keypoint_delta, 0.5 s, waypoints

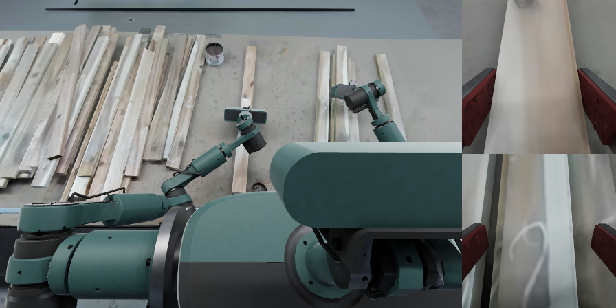R 485 717 645, 14 79 60, 97 0 -22, 70. L 64 736 580, 8 69 72, 99 -1 -10, 49. Camera 759, 0 89 45, 100 0 0

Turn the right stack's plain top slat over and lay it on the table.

R500506502505499499496499500 L500506501458500505542499496
